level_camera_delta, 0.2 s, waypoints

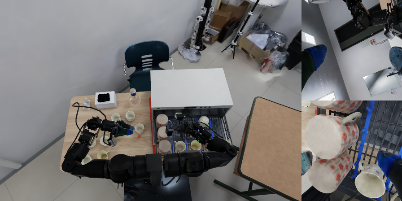R 118 1063 380, -39 90 20, 91 36 19, 91. L -109 846 308, 98 12 -14, -4 85 52, 91. Camera 1263, -2 87 49, 100 2 0

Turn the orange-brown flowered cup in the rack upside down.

R562492454495515503501 L500500500500499501501
